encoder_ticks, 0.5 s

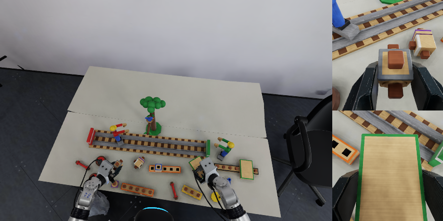R joints -28 -70 3 -20 64 59 14, 306 -173 93, 58 43 -69, 58 -81 -1, 63. L joints 3 59 15 -18 -47 34 -24, 289 219 70, 75 -44 -50, -50 -87 2, 31. Camera 49 -21 1073, 49 3 -87, 9 -100 1
1732,1256,2084,1819,2778,2720,2211,63,2077,2724,2216,1842,1514,2435,1777,31

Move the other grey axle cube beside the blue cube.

1861,1259,1955,1873,2804,2705,2132,22,2035,2766,2144,1902,1572,2330,1603,0
